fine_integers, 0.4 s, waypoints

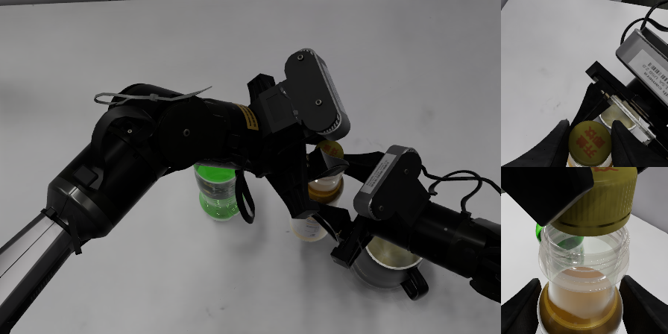R 300 -58 203, 54 77 -34, 82 -58 -1, 53. L 302 -59 286, 17 -70 -70, -97 -24 0, 30. Camera 21 29 940, 38 -1 -93, -3 -100 0
30029,-5757,20305,-19689,-10149,-13699,5267,30190,-5892,28642,19901,-15477,8344,2965

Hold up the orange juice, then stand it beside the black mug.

30029,-5757,20304,-19703,-10142,-13685,1143,30183,-5821,28006,19864,-15465,8338,0
